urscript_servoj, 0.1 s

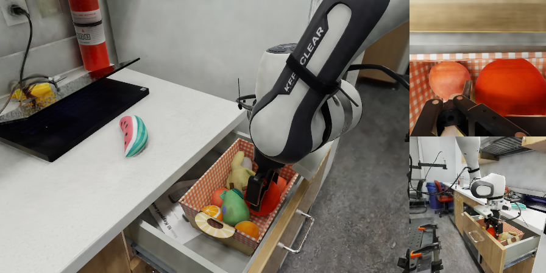R joints 7 36 -8 -129 17 164 -21, 517 -30 102, 0 0 -100, -9 100 0, 88. Camera 319 425 610, 52 -63 -58, -77 -63 0
servoj([0.1180, 0.6278, -0.1355, -2.2439, 0.2945, 2.8554, -0.3619])
rq_move(0)

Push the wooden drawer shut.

servoj([0.1236, 0.6159, -0.1403, -2.2494, 0.2915, 2.8466, -0.3573])
